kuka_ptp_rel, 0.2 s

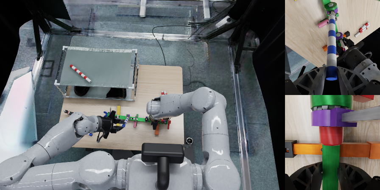R joints -1 -89 -51 -86 -92 -38 -6, 335 3 25, 0 1 -100, -100 6 0, 22. L joints 17 9 17 -128 176 17 32, 252 170 208, 19 -69 -70, 81 -29 50, 16. Camera -23 53 1304, 38 2 -92, 5 -100 0

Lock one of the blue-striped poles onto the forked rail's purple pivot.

R: GRIP(8.8)
L: PTP_REL {A1 -0.06, A2 -0.11, A3 -0.05, A4 0.09, A5 -0.01, A6 -0.13, A7 -0.09}
L: GRIP(0.0)
